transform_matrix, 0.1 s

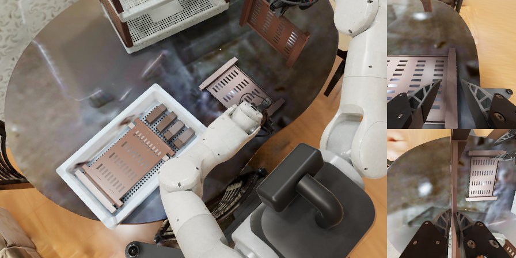R 450 -548 253, 7 4 -100, 5 100 4, 3. L 268 -325 41, 0 -61 -79, -100 2 -1, 43. Camera 72 218 1209, 27 -26 -93, -70 -72 0
right matrix: -0.996 0.047 0.072 0.450 0.050 0.998 0.037 -0.548 -0.070 0.041 -0.997 0.253; gripper: 0.003
left matrix: -0.019 -1.000 -0.004 0.268 -0.789 0.017 -0.614 -0.325 0.614 -0.008 -0.789 0.041; gripper: 0.043

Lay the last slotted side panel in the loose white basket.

right matrix: -0.996 0.047 0.072 0.450 0.050 0.998 0.037 -0.548 -0.070 0.040 -0.997 0.253; gripper: 0.000
left matrix: -0.014 -1.000 -0.008 0.265 -0.791 0.016 -0.612 -0.331 0.612 -0.002 -0.791 0.027; gripper: 0.044
